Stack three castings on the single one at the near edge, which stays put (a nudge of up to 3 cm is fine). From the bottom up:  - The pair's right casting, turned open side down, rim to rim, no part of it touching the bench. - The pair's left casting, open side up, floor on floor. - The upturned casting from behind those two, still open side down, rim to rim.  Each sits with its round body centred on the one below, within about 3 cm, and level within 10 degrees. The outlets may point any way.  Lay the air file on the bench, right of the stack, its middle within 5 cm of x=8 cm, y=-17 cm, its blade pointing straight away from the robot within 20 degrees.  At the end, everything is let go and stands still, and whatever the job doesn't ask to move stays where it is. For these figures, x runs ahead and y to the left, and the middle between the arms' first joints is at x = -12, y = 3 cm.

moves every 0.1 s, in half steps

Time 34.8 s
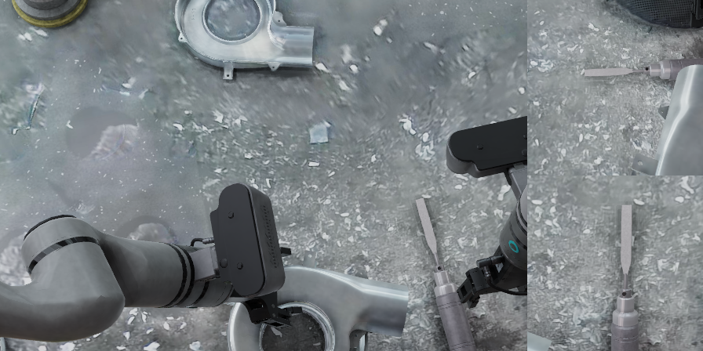C573 R563712277505598482597499524056e608638281 L504710281555583510517501401063e415621252

L463446495
L460446506
L459454513
L473468513
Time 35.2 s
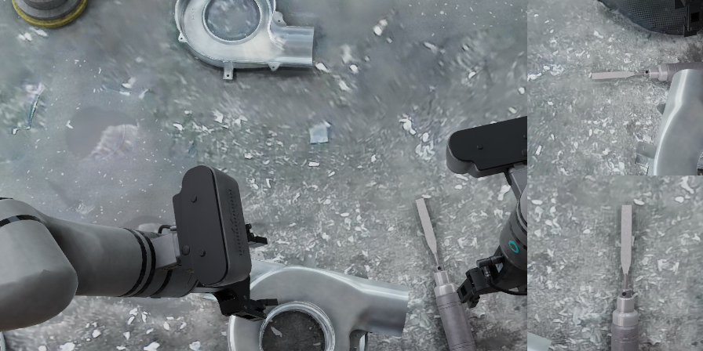C573 R563712277505598482597499524056e608638281 L497700282555583511517502401063e411615247

L483482510
L493492504
L497496502
hold
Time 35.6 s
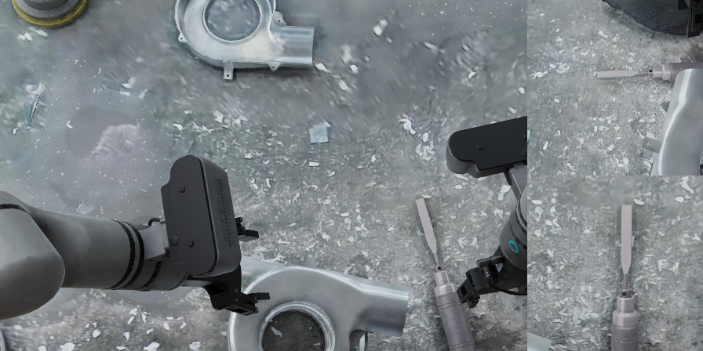C573 R563712277505598482597499524056e608638281 L495699283554583511517501401063e410614246

Le498510497
Le498510497
L501502497
hold
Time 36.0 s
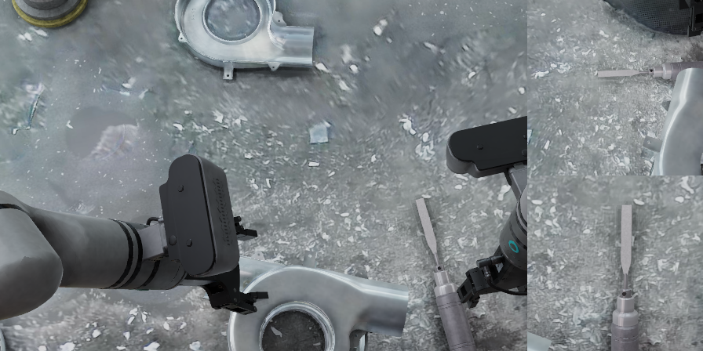C573 R563712277505598482597499524056e608638281 L495698283554583511517502402063e410615245

hold
hold
hold
hold
